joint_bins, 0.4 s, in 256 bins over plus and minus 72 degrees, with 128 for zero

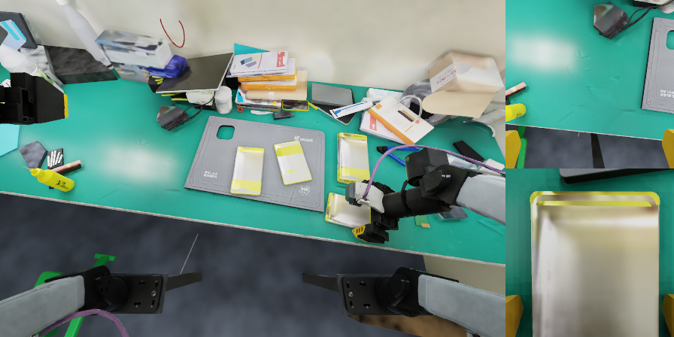R joints -12 80 32 -44 -25 -87, 188 -281 16, 6 42 -91, 96 -26 -6, 93. L joints 12 76 97 -82 7 11, 276 347 313, 49 -3 -87, -2 -100 2, 92. Camera 58 1 552, 43 0 -90, 1 -100 0

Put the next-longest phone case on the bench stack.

128 120 128 128 128 128 198 128 128 128 128 128 128 255
